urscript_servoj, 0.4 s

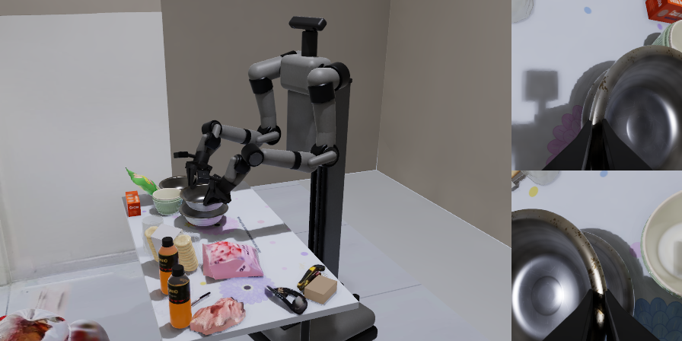R joints 18 3 -3 -128 19 75 4, 500 -107 120, 56 29 -77, 8 -95 -30, 9. L joints 5 12 -9 -115 18 68 -18, 529 57 119, 44 -55 -71, -39 -83 39, 8. Torso joints 695. Base. Camera 1310 1482 828, -54 -77 -34, -82 57 0
servoj([0.3187, 0.0493, -0.0516, -2.2399, 0.3316, 1.3089, 0.0699]) # right
rq_move(228) # right
servoj([0.0920, 0.2150, -0.1553, -2.0032, 0.3227, 1.1950, -0.3091]) # left
rq_move(232) # left
set_torso([0.695])
set_base([0.000, 0.000, 0.0000])

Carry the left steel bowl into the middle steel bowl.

servoj([0.3512, 0.0012, -0.0197, -2.2801, 0.2653, 1.3358, 0.0380]) # right
rq_move(255) # right
servoj([0.0485, 0.2077, -0.1912, -1.9590, 0.3126, 1.1880, -0.3255]) # left
rq_move(255) # left
set_base([0.000, 0.000, -0.0004])
